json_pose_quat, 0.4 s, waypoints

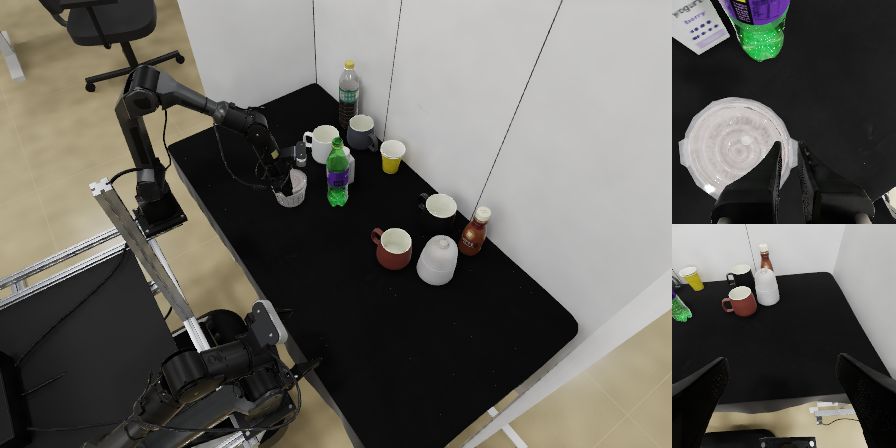R 96 -311 248, 86 -1 -51, -2 -100 -3, 101. L 307 135 98, 18 -23 -96, -48 -87 12, 14. Camera -10 -604 1016, 32 50 -81, 84 -55 -1
{"right": {"position": [0.096, -0.311, 0.248], "rotation": [0.008, -0.868, 0.018, -0.497], "gripper": 0.101}, "left": {"position": [0.307, 0.135, 0.098], "rotation": [0.089, 0.960, -0.240, 0.115], "gripper": 0.014}}

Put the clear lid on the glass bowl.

{"right": {"position": [0.097, -0.311, 0.248]}, "left": {"position": [0.305, 0.139, 0.087], "rotation": [0.043, 0.963, -0.244, 0.110], "gripper": 0.000}}
